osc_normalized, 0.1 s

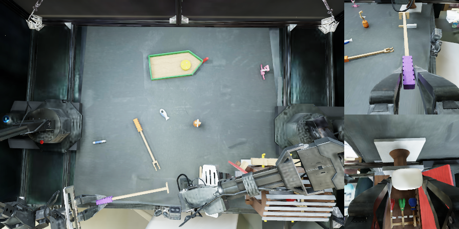R -182 -179 127, 3 -66 -75, 100 4 1, 42. L -248 240 129, 20 -93 -30, -98 -21 -1, 16. Camera -6 -1 870, 7 2 -100, 2 -100 -2

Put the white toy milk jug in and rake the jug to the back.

[0.001, -0.039, -0.006, 0.002, -0.005, 0.017, -0.02, 0.000, 0.000, 0.000, 0.000, 0.000, 0.000, 1.00]
